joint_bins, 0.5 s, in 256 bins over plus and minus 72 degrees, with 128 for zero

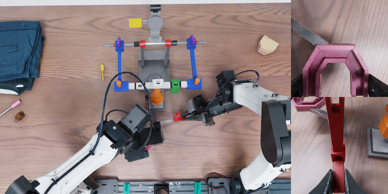R joints 6 106 51 -44 -60 -101, 239 -81 59, -17 85 -50, 98 19 -1, 12. L joints -44 72 38 -43 11 34, 150 71 63, 5 -29 -96, -98 -21 1, 68. Camera 22 55 891, 33 0 -94, -1 -100 0

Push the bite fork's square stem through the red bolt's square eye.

128 128 128 128 128 128 0 125 133 135 119 123 128 76
